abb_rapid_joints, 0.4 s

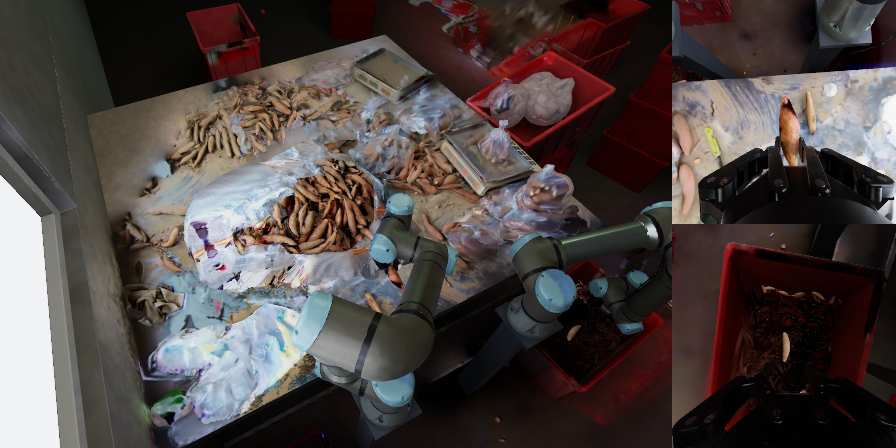R joints -21 -17 105 -179 -91 -34, -65 -816 414, 0 1 -100, 97 23 0, 61. L joints 39 -100 126 -114 -93 -45, 324 85 923, -6 2 -100, 8 100 2, 31. Camera -203 563 2071, 54 -28 -80, -46 -89 0
T_ROB_R: MoveAbsJ [-21.4,-16.9,105.2,-178.6,-90.6,-34.0], vmax, fine, tool0;
T_ROB_R: g_MoveTo 60.6;
T_ROB_L: MoveAbsJ [39.4,-100.1,126.2,-113.7,-92.7,-45.4], vmax, fine, tool0;
T_ROB_L: g_MoveTo 30.7;

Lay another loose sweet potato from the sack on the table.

T_ROB_R: g_MoveTo 60.5;
T_ROB_L: MoveAbsJ [38.9,-90.8,135.2,-131.1,-95.4,-49.3], vmax, fine, tool0;
T_ROB_L: g_MoveTo 0.1;
